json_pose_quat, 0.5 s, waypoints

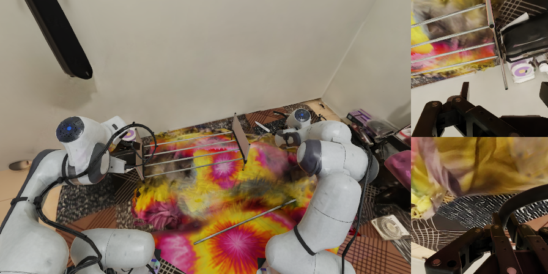R 760 -448 100, 48 -15 -86, 27 96 -2, 14. L 353 364 391, 48 1 -88, 0 100 1, 88. Camera -117 6 1064, 63 4 -77, 7 -100 0
{"right": {"position": [0.760, -0.448, 0.100], "rotation": [0.259, 0.131, 0.956, -0.046], "gripper": 0.014}, "left": {"position": [0.353, 0.364, 0.391], "rotation": [0.249, 0.000, 0.968, 0.003], "gripper": 0.088}}

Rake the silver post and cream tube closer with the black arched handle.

{"right": {"position": [0.835, -0.543, 0.083], "rotation": [0.269, 0.115, 0.955, -0.038], "gripper": 0.000}}
